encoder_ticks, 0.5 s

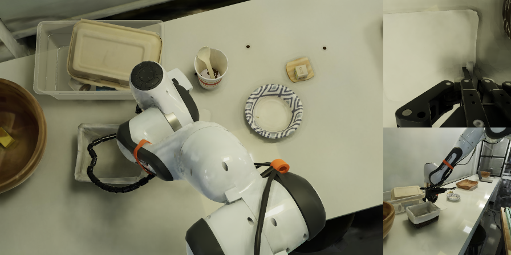R joints 6 42 0 -102 -7 144 42, 645 67 14, -1 -5 -100, 51 86 -5, 9. Camera 257 140 1356, 24 -10 -96, -37 -93 0
2120,2531,2049,891,1971,3689,2528,9

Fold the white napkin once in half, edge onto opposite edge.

1815,2432,2314,679,2234,3934,2285,0
